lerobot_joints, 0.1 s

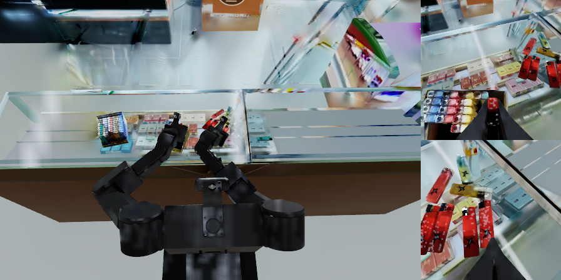R joints -33 -11 37 -65 12 -74 69, 532 -73 51, 57 -42 -70, -60 -80 -1, 0. L joints 37 -33 -54 100 44 30 -44, 533 130 118, 77 -28 -57, -34 -94 0, 9. Camera -146 20 1181, 49 -2 -87, -3 -100 1
{"right_j1.pos": -32.5, "right_j2.pos": -11.1, "right_j3.pos": 36.9, "right_j4.pos": -64.9, "right_j5.pos": 12.4, "right_j6.pos": -73.9, "right_j7.pos": 69.1, "right_grip.pos": 0, "left_j1.pos": 37.5, "left_j2.pos": -32.9, "left_j3.pos": -53.8, "left_j4.pos": 100.4, "left_j5.pos": 44.0, "left_j6.pos": 30.1, "left_j7.pos": -43.6, "left_grip.pos": 9}

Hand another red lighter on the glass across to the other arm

{"right_j1.pos": -32.5, "right_j2.pos": -11.5, "right_j3.pos": 36.6, "right_j4.pos": -64.5, "right_j5.pos": 12.3, "right_j6.pos": -74.0, "right_j7.pos": 69.2, "right_grip.pos": 0, "left_j1.pos": 37.5, "left_j2.pos": -32.9, "left_j3.pos": -53.8, "left_j4.pos": 100.4, "left_j5.pos": 44.0, "left_j6.pos": 30.1, "left_j7.pos": -43.6, "left_grip.pos": 0}
